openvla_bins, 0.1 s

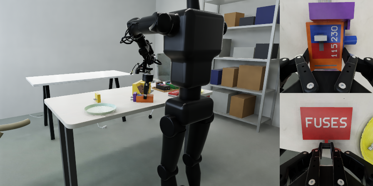R 325 -16 1465, -10 94 32, 65 -18 74, 22. L 38 28 1335, -11 96 24, 10 -23 97, 69. Camera 369, 0 -97 -23

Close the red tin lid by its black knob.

128 128 128 128 128 128 0 128 128 128 128 128 128 98
